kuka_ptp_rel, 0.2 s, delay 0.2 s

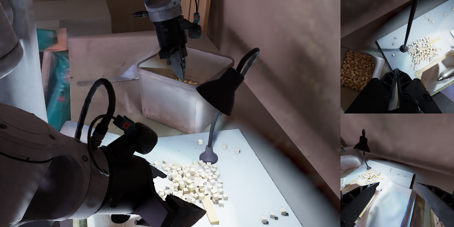R joints 14 57 -9 -129 55 31 50, 251 -389 286, 75 34 -57, 40 -92 -1, 82. L joints -21 -39 25 -120 -149 46 51, 372 113 195, 21 -12 -97, -50 -87 0, 0. Camera 151 -793 655, 18 84 -51, 98 -21 0

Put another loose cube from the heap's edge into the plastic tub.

L: PTP_REL {A1 3.26, A2 -0.62, A3 0.65, A4 -1.63, A5 3.14, A6 -8.03, A7 2.56}
